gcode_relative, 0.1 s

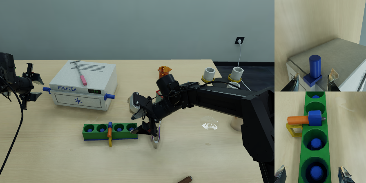R 416 37 64, -2 79 -62, 100 1 -2, 64. L 567 420 111, 69 -12 -71, 70 -12 70, 35. Camera -34 30 605, 76 0 -65, -1 -100 0

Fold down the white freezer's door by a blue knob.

T1 G91 G1 X0.2 Y-0.1 Z0.5 A0.0 B0.2 C-0.1 S65.6
T2 G91 G1 X0.0 Y0.0 Z0.0 A0.0 B0.0 C0.0 S35.6
